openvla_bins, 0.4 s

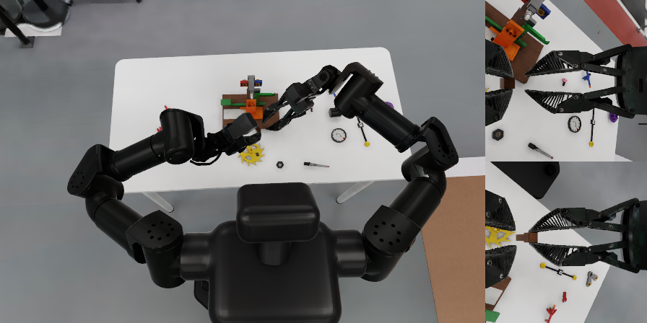R 79 -121 1087, -66 47 59, -52 -85 10, 19. L 45 -101 1080, 56 -26 79, 51 86 -8, 13. Camera 1250, -1 -30 -95

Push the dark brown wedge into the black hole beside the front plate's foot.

137 122 120 128 128 128 53 128 128 128 128 128 128 0
